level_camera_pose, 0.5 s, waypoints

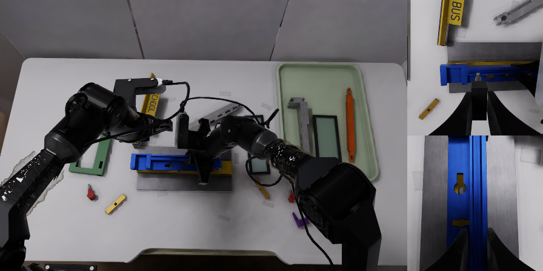R -29 858 280, -50 87 1, 2 0 100, 14. L -129 711 287, 13 98 17, 99 -13 0, 12. Camera 929, 1 93 37, 100 -1 0
R493715320450587501502500600014 L468678322513598517599487500012

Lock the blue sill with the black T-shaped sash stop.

R493716320450587501502500600000 L468678322513598517599487500000
